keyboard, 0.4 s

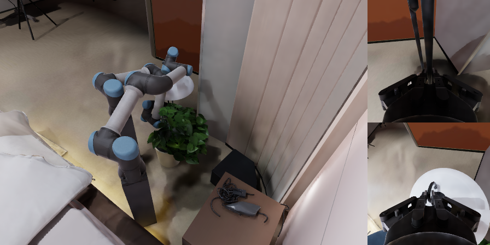R -124 1086 1699, -17 82 55, 95 29 -14, 13. L -140 1459 1656, 62 52 59, 69 0 -72, 12. Camera 1660, 0 72 70, 100 0 0

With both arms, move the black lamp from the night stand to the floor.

R> f2 z31 L> a1 f1 z32
